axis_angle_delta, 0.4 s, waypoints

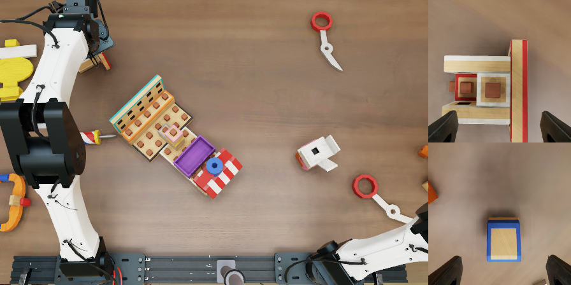R 192 -554 62, 0 0 -100, -84 -54 0, 67. L 529 304 98, 40 28 -87, 55 -83 -2, 64. Camera 32 -2 896, 29 -1 -96, 0 -100 1

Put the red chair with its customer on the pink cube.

right position: 0.4 0.4 -2.9; rotation: -0.34 -0.01 0.94 1.6; gripper: 6.7
left position: 2.0 1.2 -1.6; rotation: 0.00 -1.00 0.02 2.3; gripper: 6.5
